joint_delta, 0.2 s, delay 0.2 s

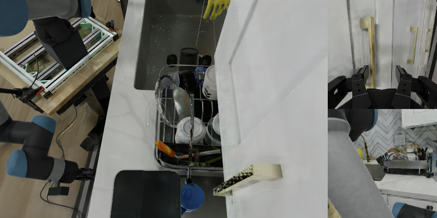R joints -234 -35 103 -155 -50 -5, 579 -303 96, 49 41 -77, -60 -48 -64, 50. Camera 866 -243 951, -30 34 -89, 75 66 -1

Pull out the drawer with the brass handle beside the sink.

R499506499492501499500
